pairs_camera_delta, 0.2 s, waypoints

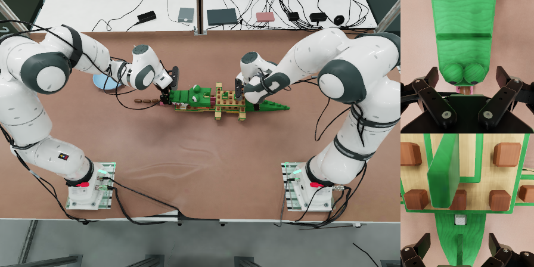R 309 -164 1220, 29 43 86, 6 -90 43, 89. L -156 -196 1214, 25 42 87, -6 91 -42, 88. Camera 1087, -2 -42 -91

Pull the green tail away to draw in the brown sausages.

R: position x=+2 y=+0 z=+12 rotation rx=+0.6 ry=-0.6 rz=+0.2 grip=+1 | L: position x=+16 y=-3 z=+1 rotation rx=-0.1 ry=+0.2 rz=-0.1 grip=+1
